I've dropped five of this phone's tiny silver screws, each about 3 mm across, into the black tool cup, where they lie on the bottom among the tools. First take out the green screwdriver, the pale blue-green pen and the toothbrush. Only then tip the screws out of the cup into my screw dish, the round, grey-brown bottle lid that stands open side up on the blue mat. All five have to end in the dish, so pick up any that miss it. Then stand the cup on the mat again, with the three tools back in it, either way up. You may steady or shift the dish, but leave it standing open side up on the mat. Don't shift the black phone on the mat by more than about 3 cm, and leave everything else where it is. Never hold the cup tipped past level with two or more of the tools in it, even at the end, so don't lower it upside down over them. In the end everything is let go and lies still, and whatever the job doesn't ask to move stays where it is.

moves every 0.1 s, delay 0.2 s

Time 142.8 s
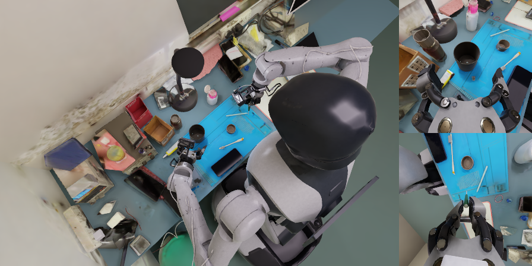C575 R563778362486594470460522589012e650705382 L495796320520545587597500477121e513752196

R508500503500499500490
R508500503
R508500503
R507500503
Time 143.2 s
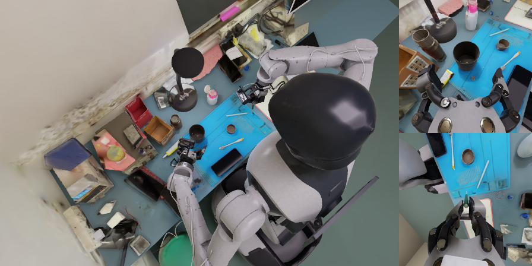C575 R567778364487594470458522588012e654705381 L495796320521545587597500477121e513752195

R506500502500499501490e505493498
R506500502e504493498 Le495496498
R506499503501499500490 Le495496498
R504499502
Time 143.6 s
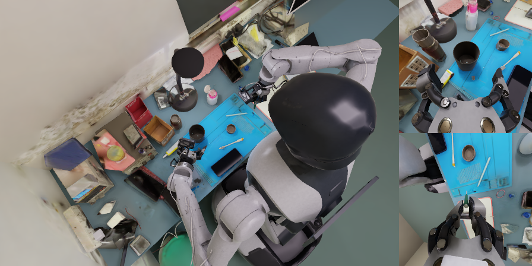C575 R570778365486594469458522588012e656704380 L495796320521545587597500477121e512751195

R502499501
hold
hold
hold
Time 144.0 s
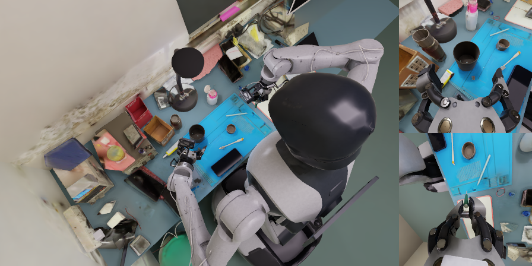C575 R571778365486594470457522588012e657703379 L495796320521545587597500477121e511751195

L501504504503500500500
L502508508507500499500
L504517514511500497500
L506523518515500496500
L507525521514500495500
L507523520510500496500
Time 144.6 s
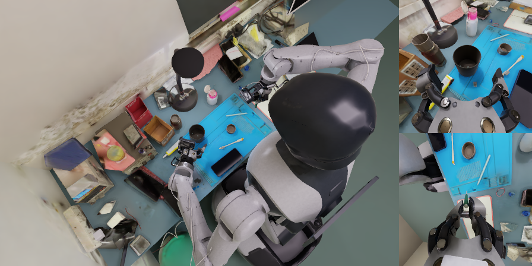C575 R571778365486594470457522588012e657703379 L495799325522532592597501477121e513754199

L504514514506500498500
L503511512
L502509513501499500500
L504507513
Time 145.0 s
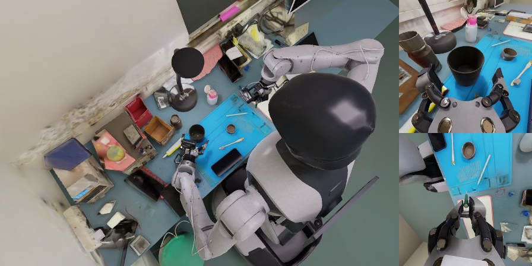C575 R571778365486594470457522588012e657703379 L498807331523518596597500477121e514760208

L504506510
L502505508
L501503505
L501503504
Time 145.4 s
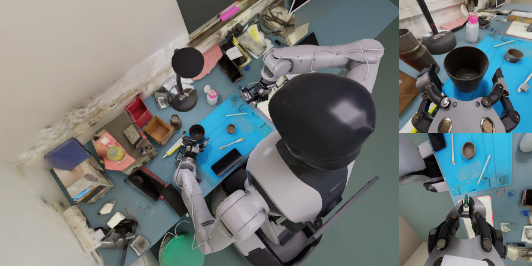C575 R571778365486594470457522588012e657703379 L499810336522518596597500477121e515762212

L502503505
L502503506
L502503506
L502504505
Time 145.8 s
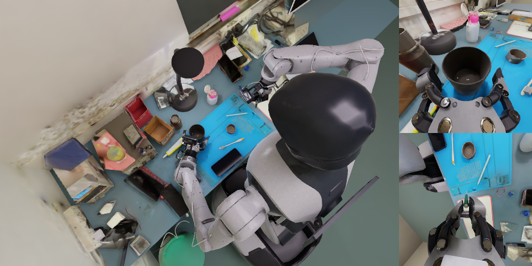C575 R571778365486594470457522588012e657703379 L499811337522518596597500477121e515763214

L501503503
L501501501
hold
hold
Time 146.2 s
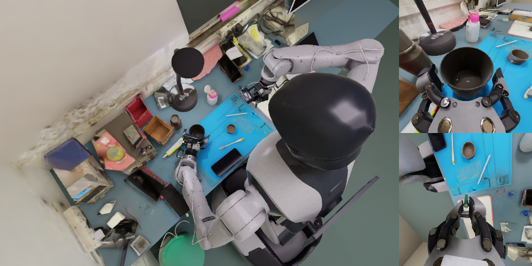C575 R571778365486594470457522588012e657703379 L499811339522518596597500477121e515764216

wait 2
L501501500501500500460
L500501500501500500460
L500502500500500499460
L500500501500500500460
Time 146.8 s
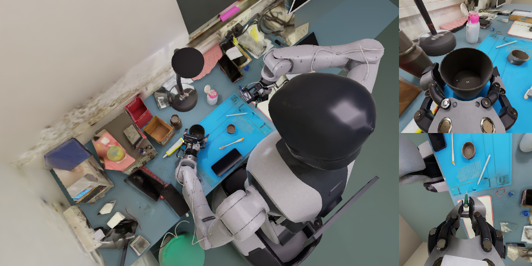C575 R571778365486594470457522588012e657703379 L500811339522517596597501477102e515764216

L500500500500500500460
L500500500500500500460
L500494500
L501488500
